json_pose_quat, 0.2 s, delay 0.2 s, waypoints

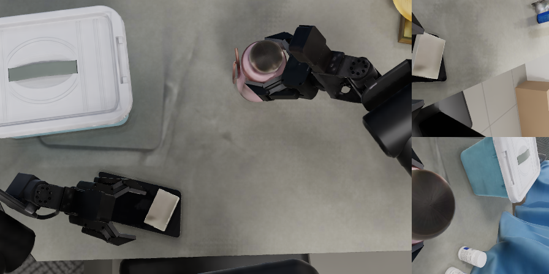R 455 -115 164, 42 71 -56, 86 -50 0, 82. L 213 142 87, -23 -70 -67, -95 32 -1, 78. Camera 158 17 1092, 18 -2 -98, -12 -99 0
{"right": {"position": [0.455, -0.115, 0.164], "rotation": [0.232, -0.767, -0.441, -0.405], "gripper": 0.082}, "left": {"position": [0.213, 0.142, 0.087], "rotation": [0.325, 0.533, -0.743, 0.241], "gripper": 0.078}}

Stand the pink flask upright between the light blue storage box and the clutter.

{"right": {"position": [0.460, -0.128, 0.127], "rotation": [0.228, -0.775, -0.435, -0.399], "gripper": 0.041}, "left": {"position": [0.211, 0.112, 0.069], "rotation": [0.348, 0.448, -0.799, 0.198]}}
